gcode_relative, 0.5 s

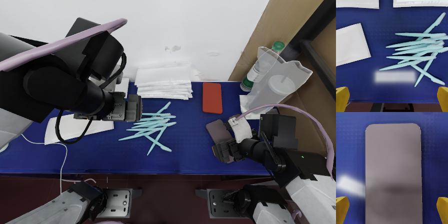R 189 -214 40, 43 18 -88, 38 -93 0, 94. L 230 148 206, 34 2 -94, 0 -100 -3, 93. Camera 52 5 540, 46 0 -89, 1 -100 0

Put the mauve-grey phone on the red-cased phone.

T1 G91 G1 X-2.8 Y-0.8 Z-12.8 A0.0 B0.0 C0.0 S94.0
T2 G91 G1 X-1.0 Y-0.9 Z1.0 A-0.6 B-0.5 C0.1 S94.0
